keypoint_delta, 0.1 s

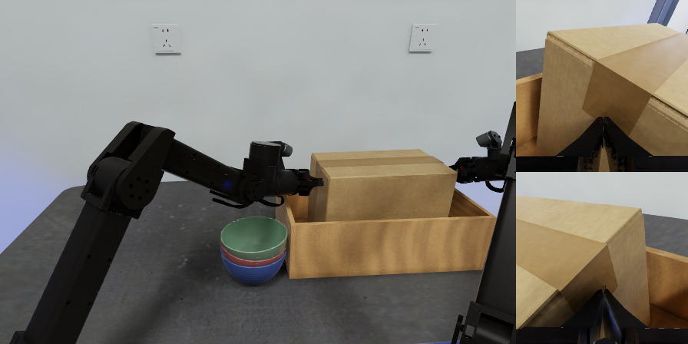R 453 335 822, -70 33 63, 71 24 66, 0. L 135 344 787, 76 23 61, 65 -27 -71, 0. Camera 521, 0 38 93, 100 0 0

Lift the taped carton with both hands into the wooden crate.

R507507494496498495495502495 L485502507494501508493500507
